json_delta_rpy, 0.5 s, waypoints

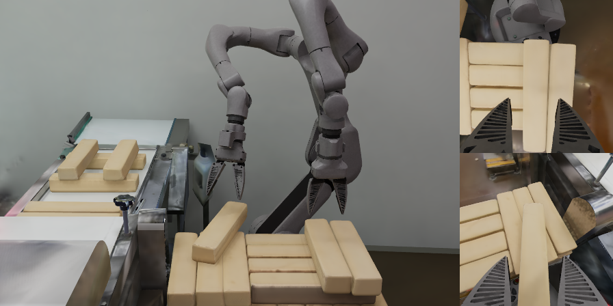R 454 219 162, 31 39 -87, 78 -62 0, 100. L 215 472 180, 0 0 -100, -95 32 0, 89. Camera 977 1682 876, -33 -88 -34, -94 35 0

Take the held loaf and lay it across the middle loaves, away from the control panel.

{"right": {"position": {"x": 20.7, "y": 29.6, "z": -72.1}, "rotation": {"roll": -0.2, "pitch": 0.2, "yaw": 0.2}}, "left": {"position": {"x": -25.4, "y": -75.9, "z": -35.4}, "rotation": {"roll": 0.1, "pitch": 0.0, "yaw": -0.2}}}
